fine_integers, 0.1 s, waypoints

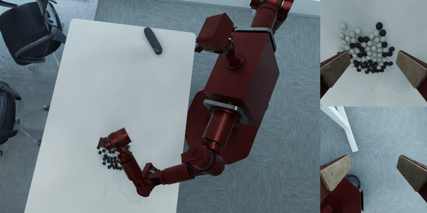R 426 -398 -266, 32 3 -95, -2 -100 -3, 74. L 552 490 93, 1 1 -100, -99 -16 -1, 74. Base. Camera 326 455 1371, 9 -20 -98, -91 -42 0
42568,-39793,-26623,-30706,325,-5056,7400,55152,49013,9317,-23789,20338,-66,7396,0,0,0

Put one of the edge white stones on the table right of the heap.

42551,-39862,-26617,-30713,333,-5062,7400,55191,49001,9405,-23724,20342,-89,7400,922,-422,-137
